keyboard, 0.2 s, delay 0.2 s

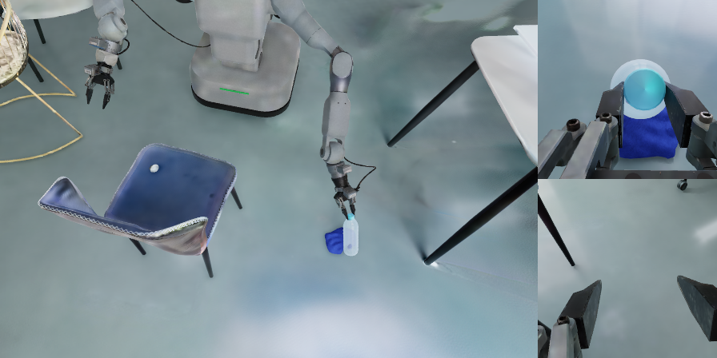R -613 1080 955, -26 64 -72, -94 0 34, 66. L 435 1396 647, 34 61 -72, -91 0 -42, 30. Camera 1610, 5 86 51, 100 -6 0

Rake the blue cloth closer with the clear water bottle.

L> a16 w37 x30
